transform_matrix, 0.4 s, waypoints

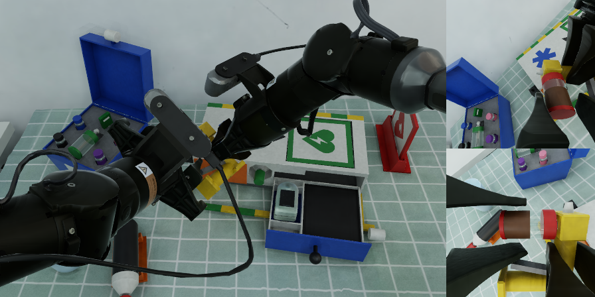R 366 47 157, 16 65 -74, 80 -53 -28, 20. L 341 94 177, 79 -28 -55, -57 -67 -48, 41. Camera 10 22 557, 66 3 -75, 0 -100 -4
right matrix: 0.574 0.803 0.163 0.366 0.551 -0.525 0.649 0.047 0.606 -0.282 -0.744 0.157; gripper: 0.020
left matrix: 0.230 -0.569 0.789 0.341 -0.690 -0.667 -0.280 0.094 0.686 -0.480 -0.547 0.177; gripper: 0.041

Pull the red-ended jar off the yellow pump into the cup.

right gripper: 0.000
left matrix: 0.229 -0.567 0.792 0.343 -0.682 -0.674 -0.285 0.094 0.695 -0.475 -0.540 0.180; gripper: 0.042
